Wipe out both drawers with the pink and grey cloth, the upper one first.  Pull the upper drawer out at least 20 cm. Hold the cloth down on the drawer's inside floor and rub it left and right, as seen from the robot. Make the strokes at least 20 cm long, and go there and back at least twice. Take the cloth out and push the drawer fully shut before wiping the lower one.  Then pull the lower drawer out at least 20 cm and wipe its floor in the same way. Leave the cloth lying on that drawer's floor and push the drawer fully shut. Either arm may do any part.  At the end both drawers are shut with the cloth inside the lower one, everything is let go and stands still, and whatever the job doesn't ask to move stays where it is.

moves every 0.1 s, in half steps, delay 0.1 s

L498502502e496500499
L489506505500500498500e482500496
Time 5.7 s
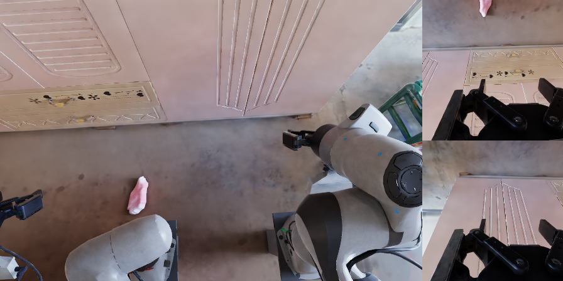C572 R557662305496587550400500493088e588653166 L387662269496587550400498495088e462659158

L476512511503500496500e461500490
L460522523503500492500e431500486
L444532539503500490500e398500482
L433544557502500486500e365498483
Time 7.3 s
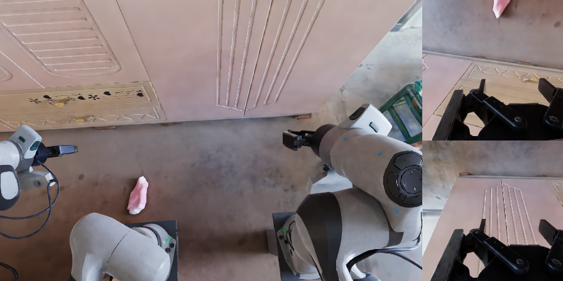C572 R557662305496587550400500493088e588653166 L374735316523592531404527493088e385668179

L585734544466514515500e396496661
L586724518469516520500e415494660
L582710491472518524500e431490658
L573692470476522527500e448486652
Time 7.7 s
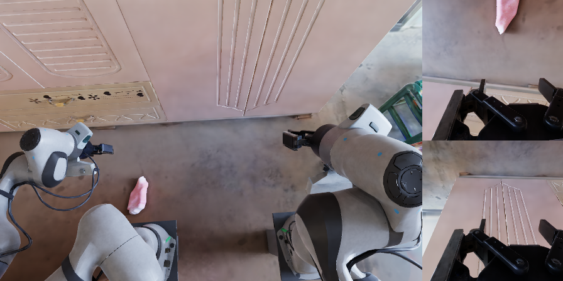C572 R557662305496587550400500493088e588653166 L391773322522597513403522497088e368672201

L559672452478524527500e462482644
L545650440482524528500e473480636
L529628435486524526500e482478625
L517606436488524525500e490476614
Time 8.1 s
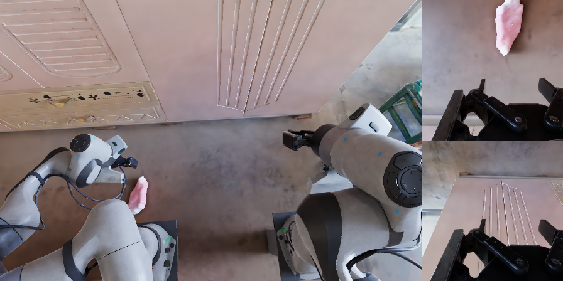C572 R557662305496587550400500493088e588653166 L404802313512599498401512507088e362673221

L506582442493522521500e496474600
L497562453495518520500e500474585
L491542464498514516500e501476567
L489522480500510512500e503476549
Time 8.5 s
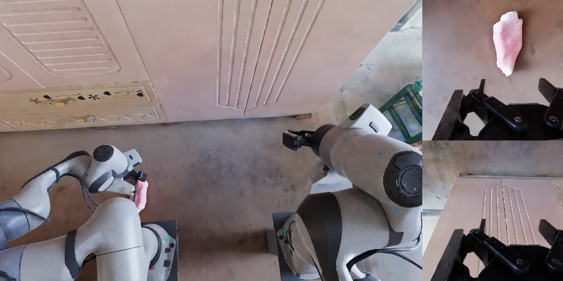C572 R557662305496587550400500493088e588653166 L408817303503600491402505518088e361673234

L487506494503506508500e502478531
L487496504503504506500
L489492509505502505500
L491492509505500505500
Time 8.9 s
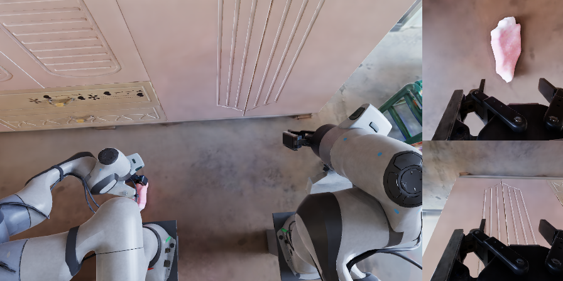C572 R557662305496587550400500493088e588653166 L407820300501599489402503521088e361672238

L493494507503500505500
L494494503
L498496502
L500496502
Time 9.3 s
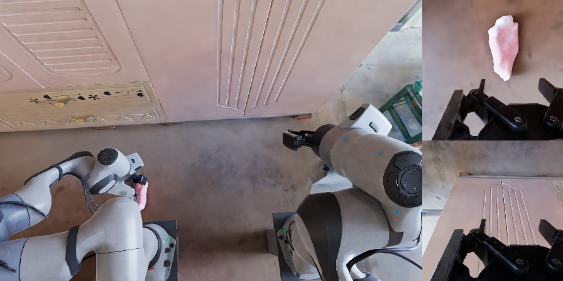C572 R557662305496587550400500493088e588653166 L406819301499600491402501520088e361671239

hold
hold
L503500496
L503500494
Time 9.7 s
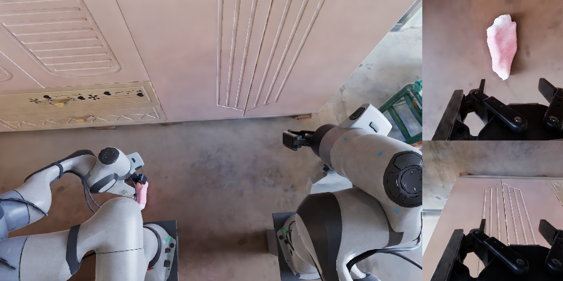C572 R557662305496587550400500493088e588653166 L406819302498600491402500521088e361670240

L503500496
hold
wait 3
Le504484517
Le508470542
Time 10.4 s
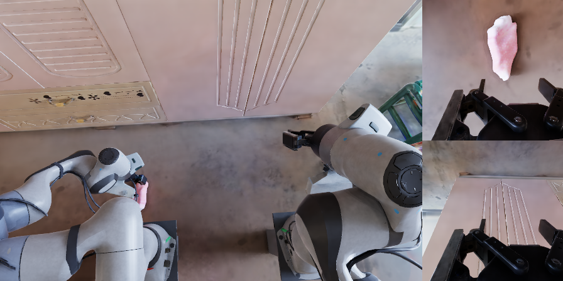C572 R557662305496587550400500493088e588653166 L406819301498600491402500521088e361670241

Le515454567
L494498499e521442592
L492496503e529438607
L489496509e535440612
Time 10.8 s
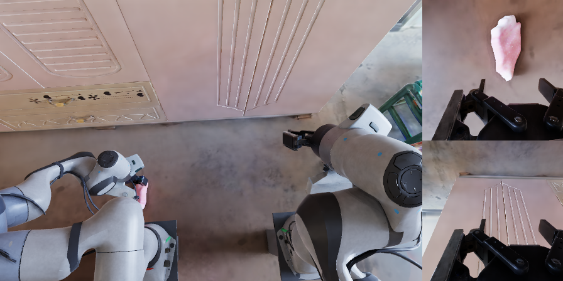C572 R557662305496587550400500493088e588653166 L408819300500600492402502520088e362666246

L490498511e539448609
L493502505e541458597
L496506497e539470582
L502510488e530482559
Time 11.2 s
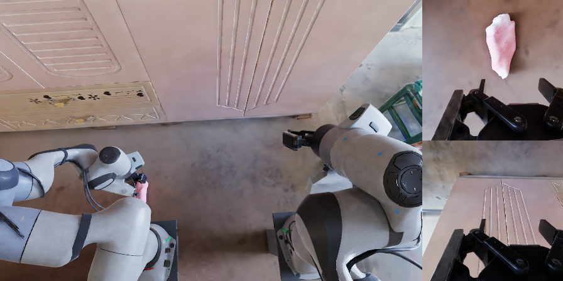C572 R557662305496587550400500493088e588653166 L406818303497600492402498522088e368657263

L504510486
L506510489
L505506493
L506504499
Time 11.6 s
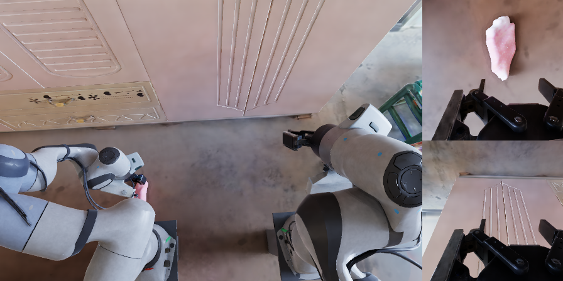C572 R557662305496587550400500493088e588653166 L405818301497600491402499521088e372654269

L506504503
L506504503
L506504503
L504504503
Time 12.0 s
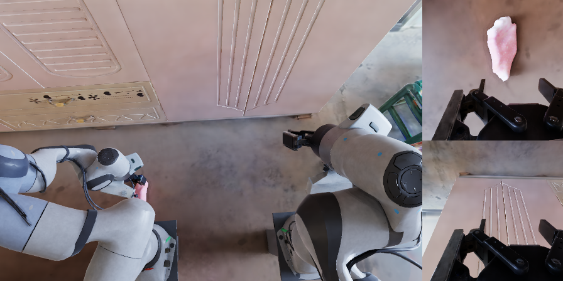C572 R557662305496587550400500493088e588653166 L406818301498600491402500520088e371654269

L504504503
L504504503
L504504503
L504504503
L502504502
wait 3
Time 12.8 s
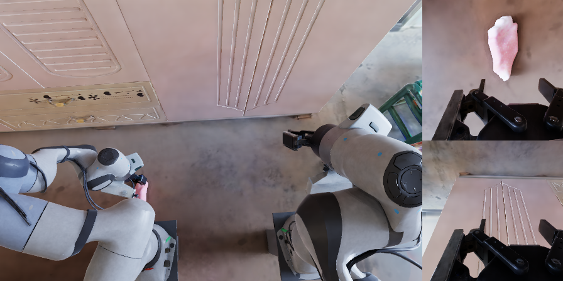C572 R557662305496587550400500493088e588653166 L406819301499600491402501520088e371655269

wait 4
L498518498
L496540497498500502500
L497568495494500501500e472580482
L495594493492500503500e465608475
L499602494492500501500
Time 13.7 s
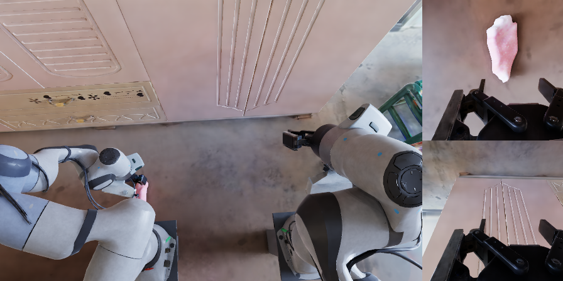C572 R557662305496587550400500493088e588653166 L405823301497599489402500520088e370660269

L503608496494500499500
L498608498494502499500e474630458
L492598499494502499500e478618453
L492594501
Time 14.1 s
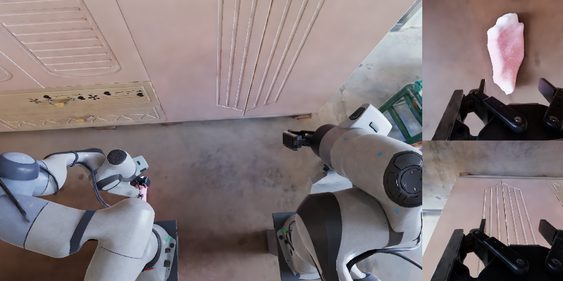C572 R557662305496587550400500493088e588653166 L406838299497599484402500519088e368675269

L492584503
L489566505
L487556504502504502500e495568461
L486548502501506504500e497558463
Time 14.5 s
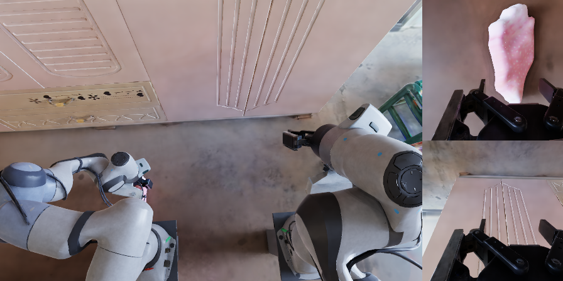C572 R557662305496587550400500493088e588653166 L407850299499598482402502517088e367688265

L486542502501506504500
L487528506
L487524506
L485520508504504503500
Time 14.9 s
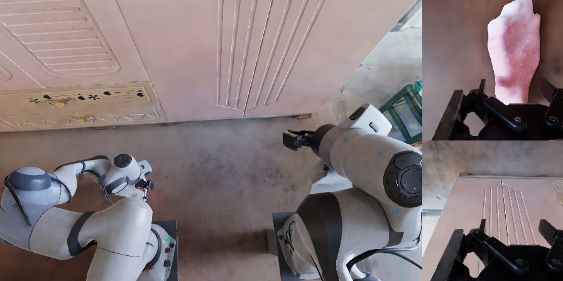C572 R557662305496587550400500493088e588653166 L407856298499598481402502518088e367694264

L485518508504504503500
L485520506504506503500
L485520504504506503500e496528469
L488522502504506503500e496530469
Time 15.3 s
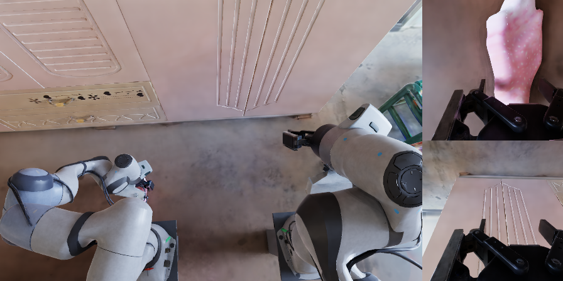C572 R557662305496587550400500493088e588653166 L406858298498598482402502517088e368697263

L488516500
L488510502
L487504506
L485500508502504502500
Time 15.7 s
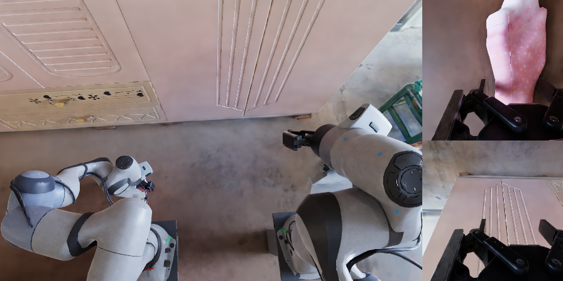C572 R557662305496587550400500493088e588653166 L407861298499598482402502518088e368700262

L485498508502504502500
L489498507
L494500503
hold
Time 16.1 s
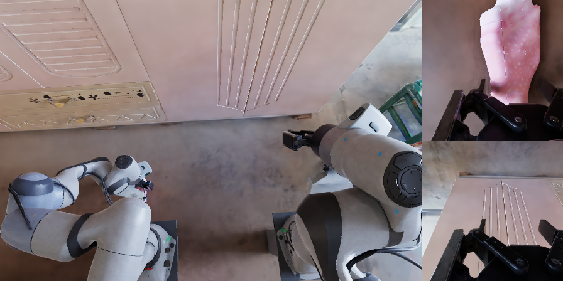C572 R557662305496587550400500493088e588653166 L405861299497598482402501519088e368700260

hold
hold
hold
hold
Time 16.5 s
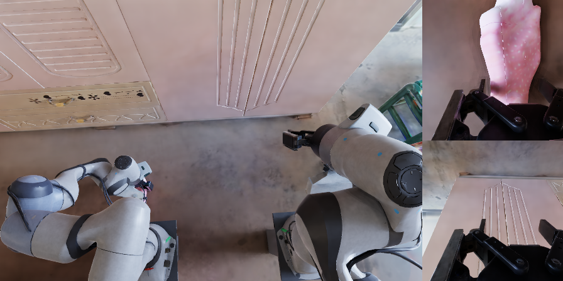C572 R557662305496587550400500493088e588653166 L405861298498598483402501519088e367701259

hold
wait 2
L498502500500502502460
L498506500500502502460
L498504500500502502460
